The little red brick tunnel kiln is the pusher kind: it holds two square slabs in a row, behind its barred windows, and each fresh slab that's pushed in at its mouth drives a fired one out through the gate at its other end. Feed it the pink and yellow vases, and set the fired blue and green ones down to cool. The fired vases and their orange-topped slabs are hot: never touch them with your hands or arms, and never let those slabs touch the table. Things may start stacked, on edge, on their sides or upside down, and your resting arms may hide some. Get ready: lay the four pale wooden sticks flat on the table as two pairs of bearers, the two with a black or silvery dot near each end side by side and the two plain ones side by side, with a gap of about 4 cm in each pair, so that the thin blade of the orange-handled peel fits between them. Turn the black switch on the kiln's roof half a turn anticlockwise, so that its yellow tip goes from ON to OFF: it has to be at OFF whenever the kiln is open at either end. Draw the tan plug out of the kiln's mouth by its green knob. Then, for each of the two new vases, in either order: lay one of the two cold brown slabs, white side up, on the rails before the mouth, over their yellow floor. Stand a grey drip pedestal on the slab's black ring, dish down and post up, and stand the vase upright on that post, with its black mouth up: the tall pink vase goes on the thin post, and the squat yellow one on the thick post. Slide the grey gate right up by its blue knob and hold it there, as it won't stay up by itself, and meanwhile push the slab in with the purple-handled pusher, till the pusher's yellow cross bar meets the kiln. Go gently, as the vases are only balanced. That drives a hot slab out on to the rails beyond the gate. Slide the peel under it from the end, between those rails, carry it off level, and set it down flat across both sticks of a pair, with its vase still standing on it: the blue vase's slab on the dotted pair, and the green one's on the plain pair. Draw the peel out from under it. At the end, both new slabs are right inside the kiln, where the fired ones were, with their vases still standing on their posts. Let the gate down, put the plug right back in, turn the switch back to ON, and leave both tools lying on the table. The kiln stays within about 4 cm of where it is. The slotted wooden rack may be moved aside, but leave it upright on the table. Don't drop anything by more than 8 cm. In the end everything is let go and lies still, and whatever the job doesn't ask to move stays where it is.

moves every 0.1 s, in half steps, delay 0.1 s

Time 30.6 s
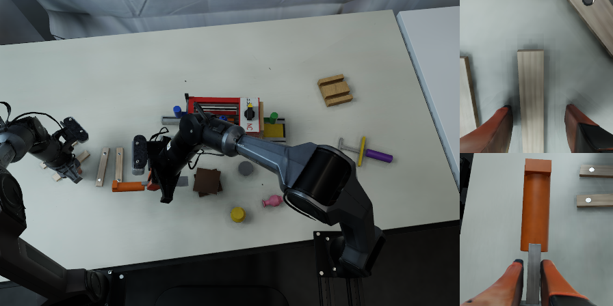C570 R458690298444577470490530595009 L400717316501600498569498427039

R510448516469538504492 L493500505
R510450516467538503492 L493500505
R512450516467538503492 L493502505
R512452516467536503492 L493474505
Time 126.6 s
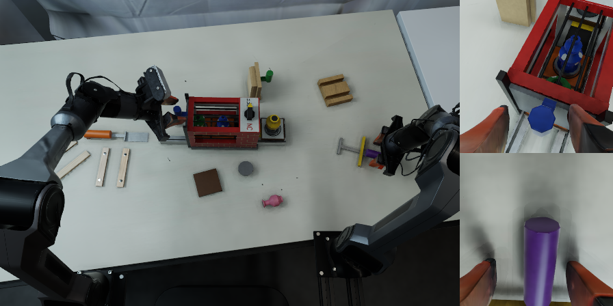C570 R607716326487599505471501404051 L475686343565571526537501407045

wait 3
R502500498500500500461 L500500500500500498464
R500500500500500500461 L500500500500500498464
R500500500500500500475 L500500500500500500479
R502500500500502500491 L498502500500500500490
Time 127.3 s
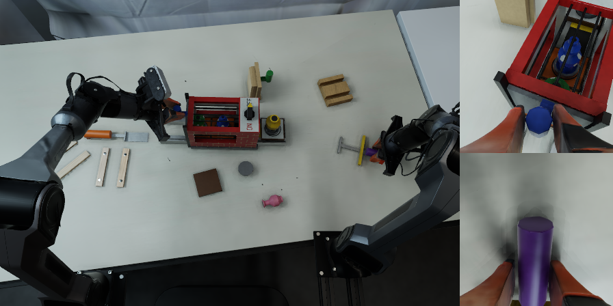C570 R607716326487599505472501404022 L475686343565571526536501407019

R502500500500502500491 L498502500500498500490
R500500500500502500491 L498500500500500500490
R496476501500500500490 L498476498
R490452503 L499452496
R466444515500492500490 L499436496
R447440533502486498490 L499426496
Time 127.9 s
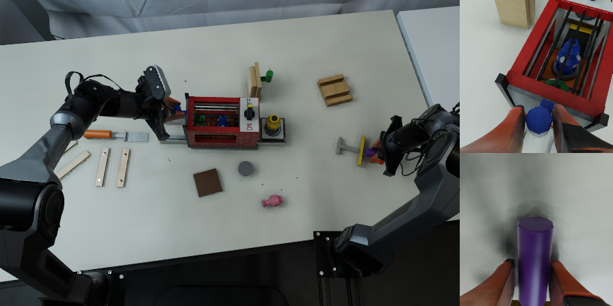C570 R606713325486599503473499404022 L475683343565571526536501407019

R444450541504484499490 L499430496
R437460544504484499490 L499430494
R433466545504484499490 L499430494
R435470543504486499490 L499434496
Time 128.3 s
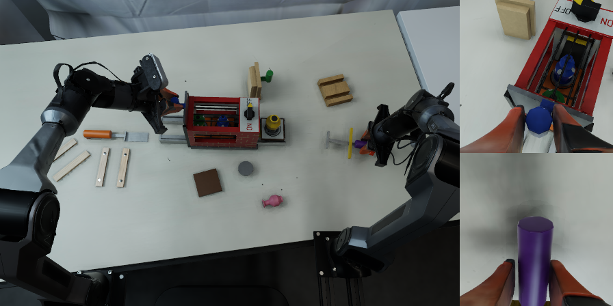C570 R596708330486599501483499402022 L475674343565571526536501407019

R433478545504484499490 L499450496
R433484545504484499490 L499468496
R435490543504486501490 L499480496
R455494532502490500490 L499484496
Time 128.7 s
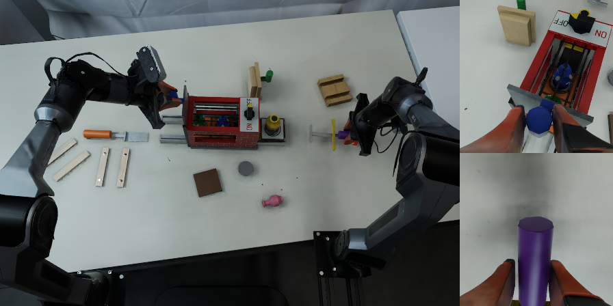C570 R585706336487599501493500400022 L475669343565571526536501407019

R462500525 L499484496
R467504522502498500490 L499486496
R469506522 L499488496
R471504522504498501490 L499492496
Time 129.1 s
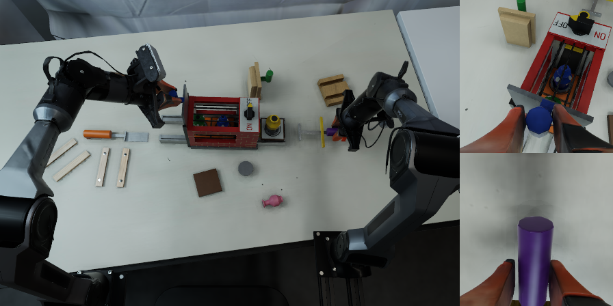C570 R578708338487599499498498400022 L475668343565571526536501407019

R477500523 L498496498
R481496522506500501490
R481494520506502501490
R481492518506502501490
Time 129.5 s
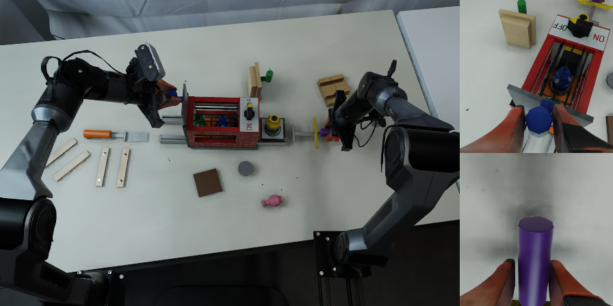C570 R574709339487599498500498400022 L475667343565571526536501407019

R482492516506502501490
R482492516506504501490
R488492514506504501490
R492492513506504501490
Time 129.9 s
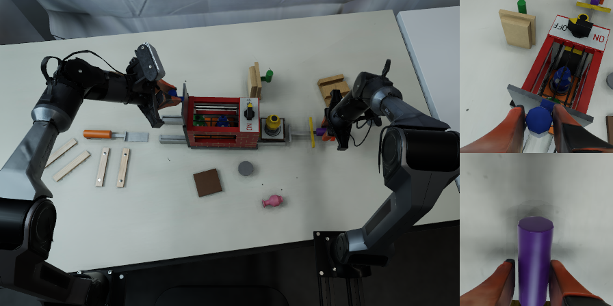C570 R572709339487599498501498400022 L475667343565571526536501407019

R496490512
R496492512
R497492510
R497492510
R497492510
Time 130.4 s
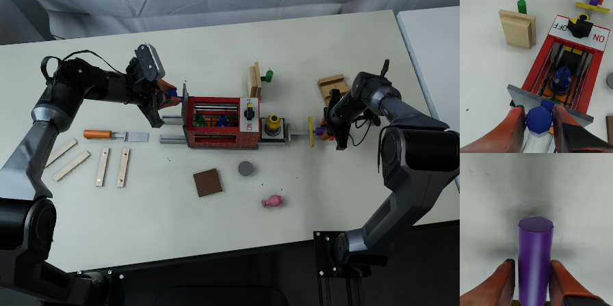C570 R572709340487599499500499400022 L475667343566571526536501407019

R497492508
R497492508
R499494506
R499494506
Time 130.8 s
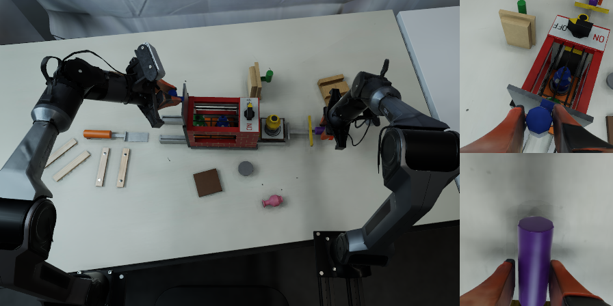C570 R571709340487599499499499400022 L475667343566571526536501407019

R501496504
R502496502
hold
hold
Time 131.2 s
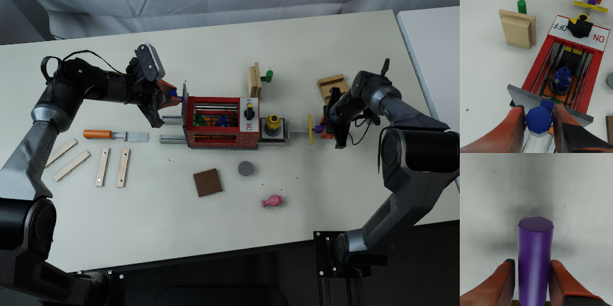C570 R571708341487599501499500400022 L475667343566571526536501407019

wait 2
R494500501
R488500502
R490500503498502500490
R488502500
R488502498
R484504498
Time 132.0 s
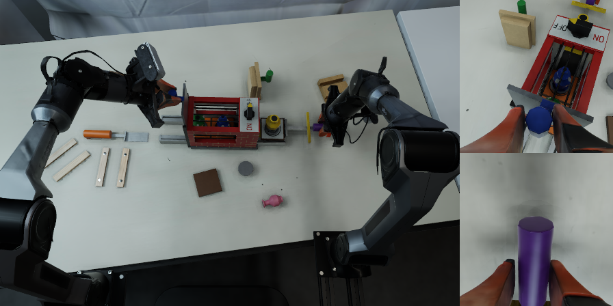C570 R569708342487599501498501400022 L475667343566571526536501407019

R482504497
R486504498
R486506498
R486506498
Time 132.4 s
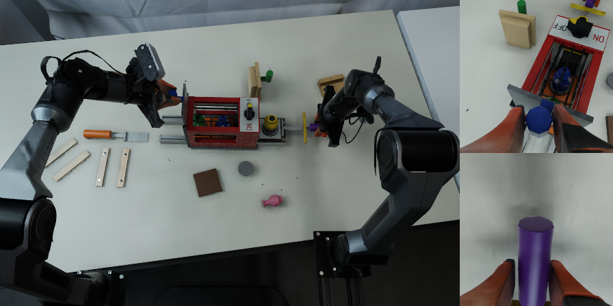C570 R567708342487599501498501400022 L475667343566571526536501407019

R486506496
R484506496
R484506496
R484506496
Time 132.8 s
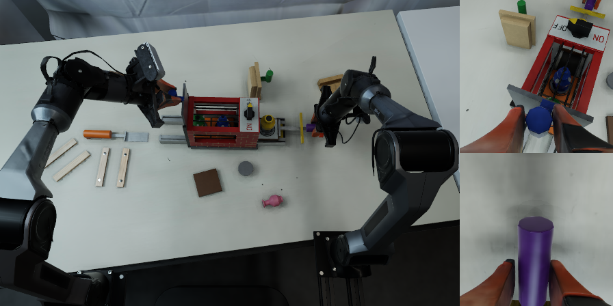C570 R565708342487599501498500400022 L475667343566571526536501407019

R484506498
R484506498
R484506498
R484506498
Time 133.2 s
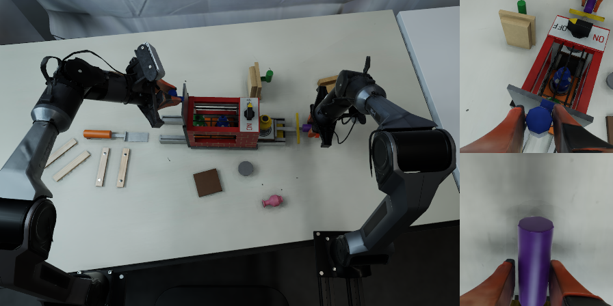C570 R562708341487599500498500400022 L475667343566571526536501407019

R484506500
R486506500
R484506500
R484506500
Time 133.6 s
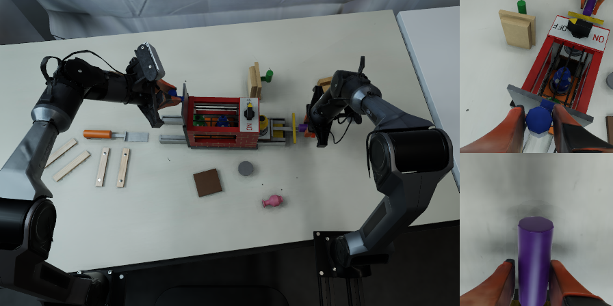C570 R559708341487599501498500400022 L475667343566571526536501407019

R486506498
R484508498
R484508498
R484508500
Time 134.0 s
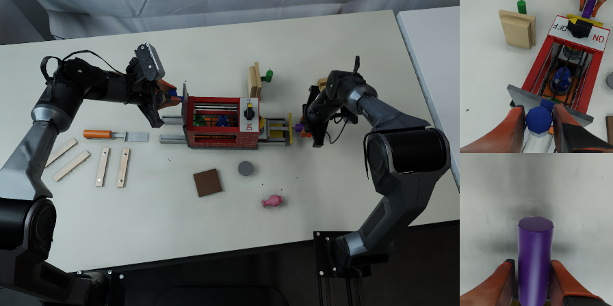C570 R557708341487599501498500400022 L475667343566571526536501407019

R486508500
R484508498
R486510498
R486510498
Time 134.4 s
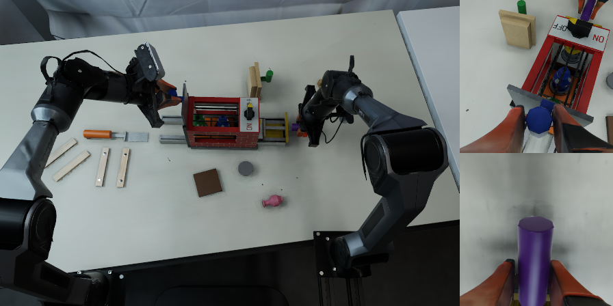C570 R554707342487599501498501400022 L475667343566571526536501407019

R484510498
R488512496
R488512496498500502490
R486512498
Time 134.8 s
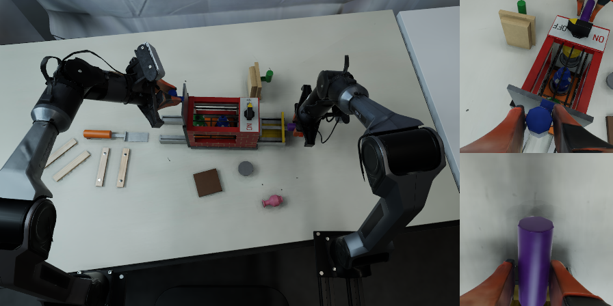C570 R552707342487599501498501400022 L475667343566571526536501407019

R484512498
R480512497
R486512496
R486514496
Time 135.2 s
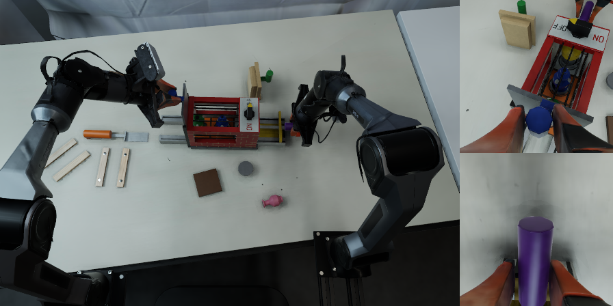C570 R550707342486599502499502400022 L475667343566571526536501407019

R486514496
R486514496
R484514496
R484512496
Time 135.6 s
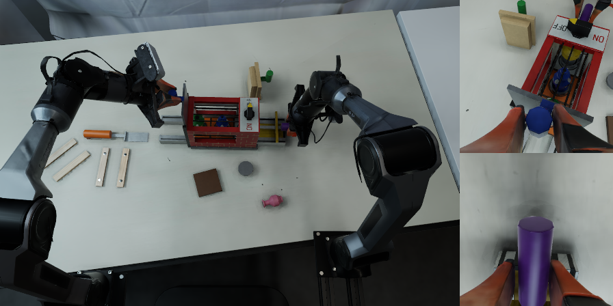C570 R547707342486599502499502400022 L475667343566571526536501407019

R486512496
R484514496
R484512496
R486512496
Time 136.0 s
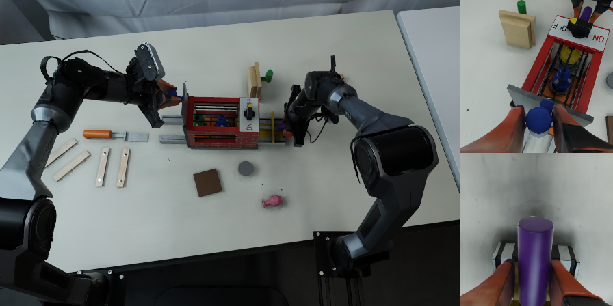C570 R545707342486599502498502400022 L475667343566571526536501407019

R486512496
R486512498
R486512498
R486514496
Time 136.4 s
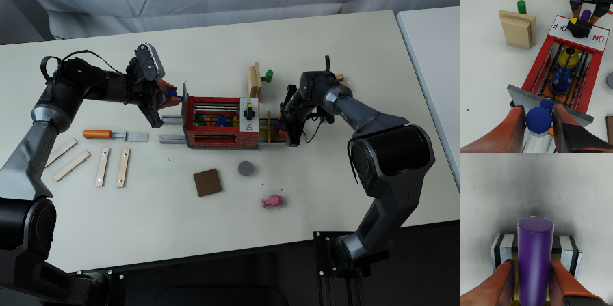C570 R542707342486599502498502400022 L475667343566571526536501407019

R487514494
R487512494
R486512496
R484512496
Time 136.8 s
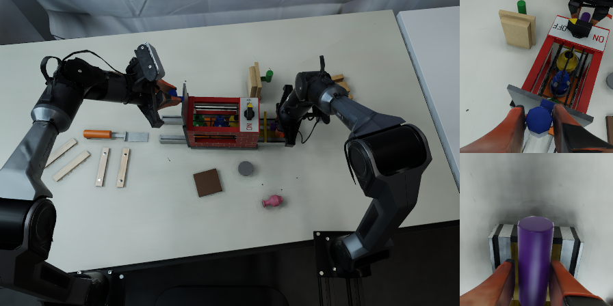C570 R539707342486599502498502400022 L475667343566571526536501407019

R488512496
R486512496494500497490
R487512494494500497490
R489512494494500497490
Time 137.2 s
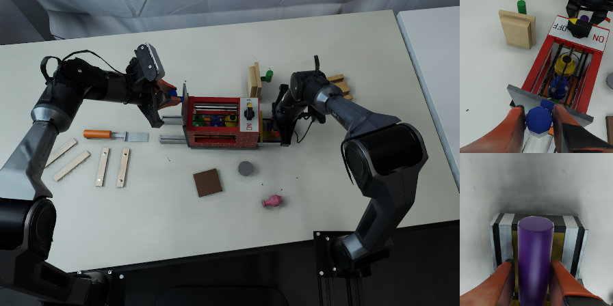C570 R537707342485599502498502400022 L475667343566571526536501407019

R489512492494498497490
R489514492494498497490
R491514493494498497490
R493514491494500497490
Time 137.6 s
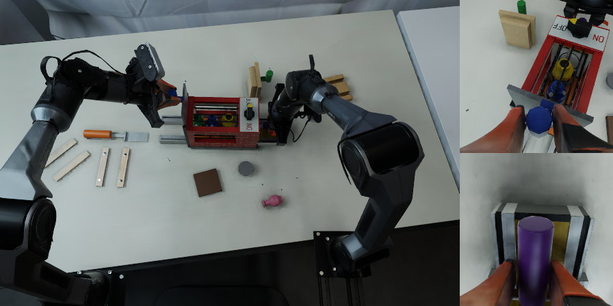C570 R535707343486599503498502400022 L475667343566571526536501407019

R495512491494500497490
R495512491
R495514491
R495514491
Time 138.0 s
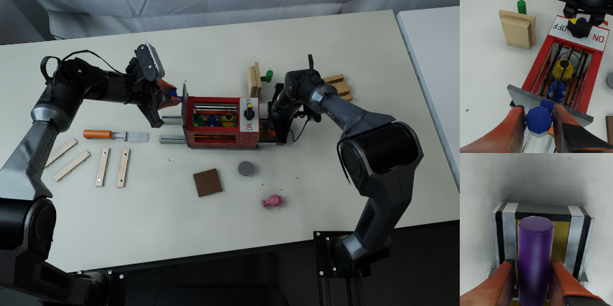C570 R535707343486599503499502400022 L475667343566571526536501407019

R495514491
R500500500500500500490
hold
hold
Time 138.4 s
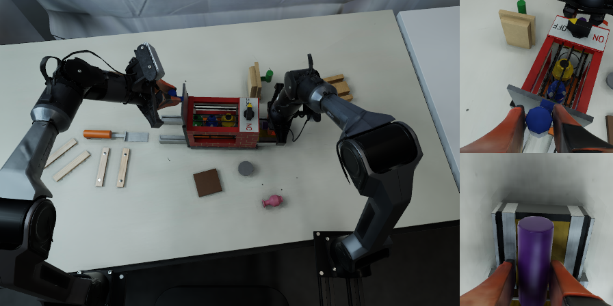C570 R534707343486599502499502400022 L475667343566571526536501407019

hold
R512496500498500498490
R525492497497502495490
R545492498
R561492498
R577492499
R581492495
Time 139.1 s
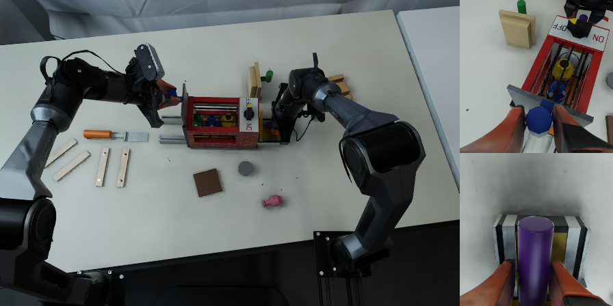C570 R538707343487599501496500400022 L475667343566571526536501407019

R578494493501496496490
R568494493501496496490
R557494494
R549498493
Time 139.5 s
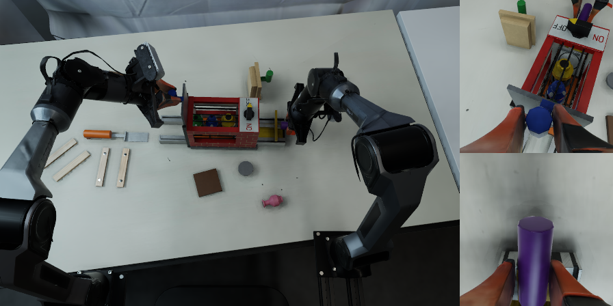C570 R548707343488599501496500400022 L475667343566571526536501407019

R544500492
R537502493
R533502497
R521500497
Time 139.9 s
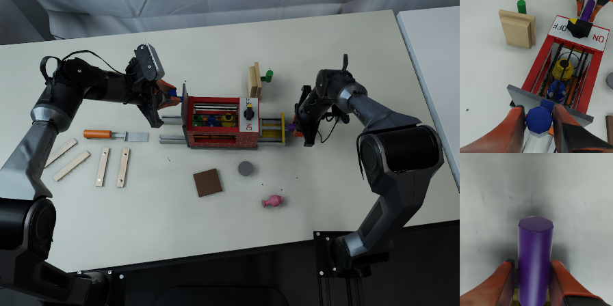C570 R552708341488599499497499400022 L475667343566571526536501407019

R508500497
R503500496
R503500496
R505500497
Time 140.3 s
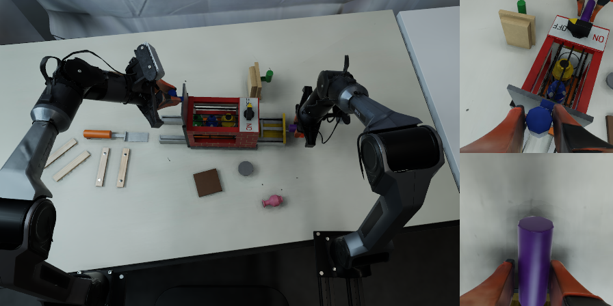C570 R553708341488599499497499400022 L475667343566571526536501407019

R508498497
R510498497
R510498497
R510498497
R508498497
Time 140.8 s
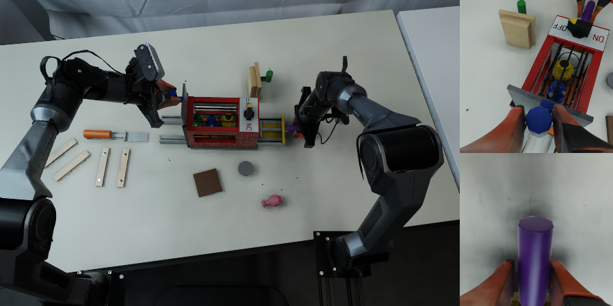C570 R552708341488599499498499400022 L475667343566571526536501407019

R506496499
R506496501
R504496503
R504498503
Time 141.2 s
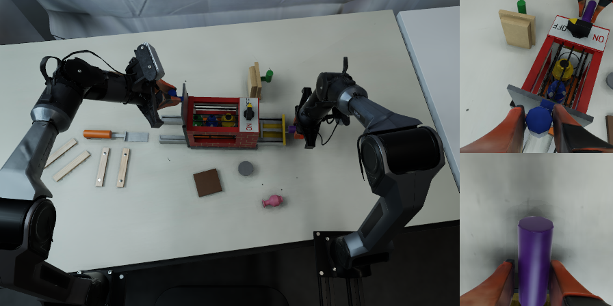C570 R553708341488599500498499400022 L475667343566571526536501407019

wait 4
R494500501
R488500502
R482500501
R479500503
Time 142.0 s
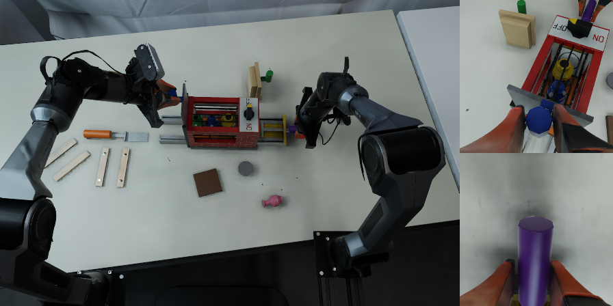C570 R553708341489599500498500400022 L475667343566571526536501407019

R477500505
R479500505
R479500505
R477502505
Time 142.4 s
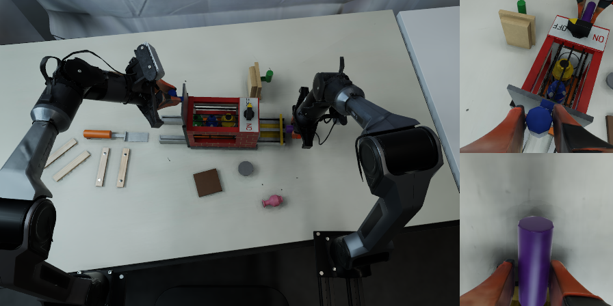C570 R551708341489599500498500400022 L475667343566571526536501407019

R475502505
R473502504
R471504504
R469504504
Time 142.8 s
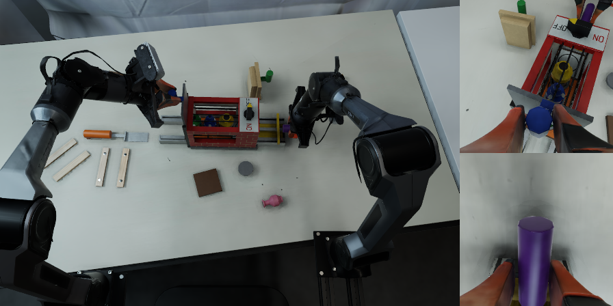C570 R548707341489599501498501400022 L475667343566571526536501407019

R469506502
R469506502
R476506501
R478506501
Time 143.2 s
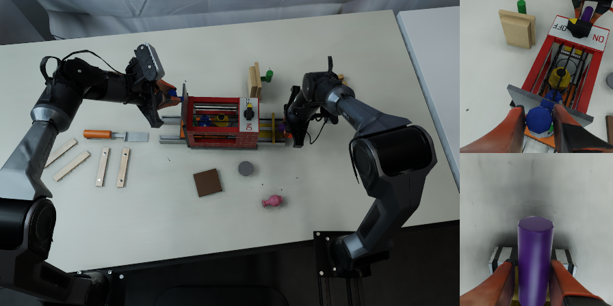C570 R545707341489599501498501400022 L475667343566571526536501407019

R476506501
R478506501
R476506501
R475506503
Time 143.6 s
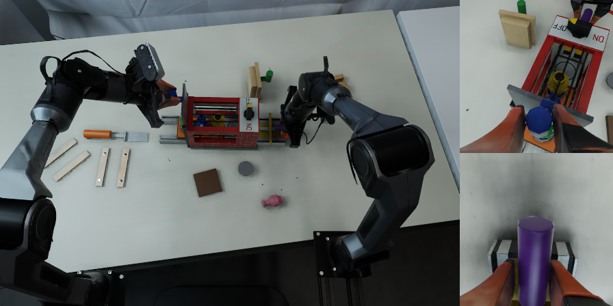C570 R543707341489599501498501400022 L475667343566571526536501407019

R477506503
R482506501
R486506500
R488506500
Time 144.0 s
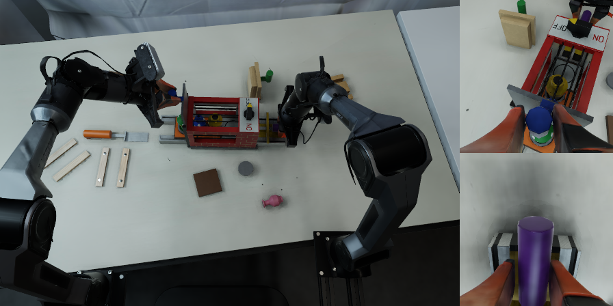C570 R541707341489599502498501400022 L475667343566571526536501407019

R490506501
R490506501
R492506499
R494504499
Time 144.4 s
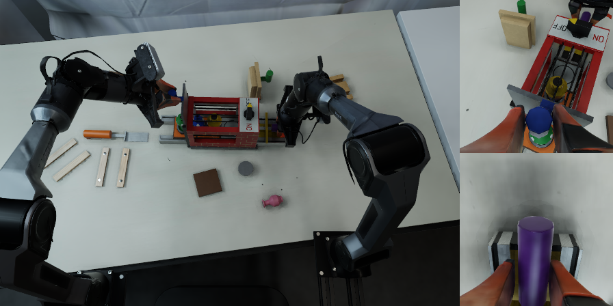C570 R541708342489599501498501400022 L475667343566571526536501407019

R496502499
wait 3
R498500500
R496500499
R494500499
R494500499
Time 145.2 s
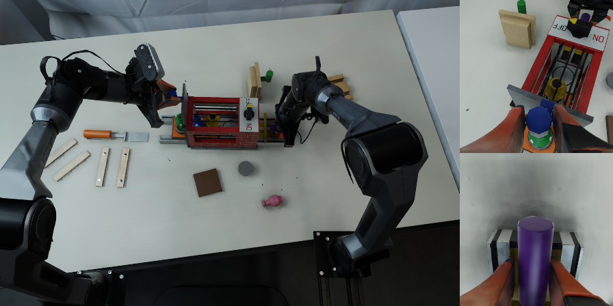C570 R540708342489599501498501400022 L475667343566571526536501407019

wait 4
L500506500
L502512502
L502516502
L500522502
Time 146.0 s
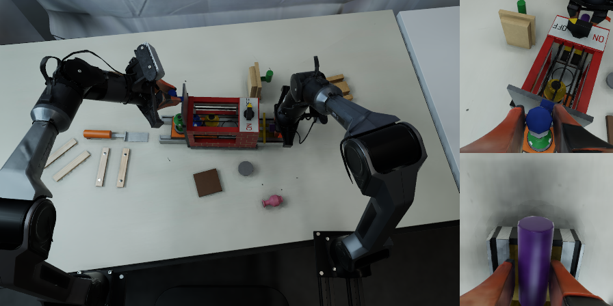C570 R539708342489599501498501400022 L475667343566571526536501407019

L500526502
L500526502
L501526504
L501526504
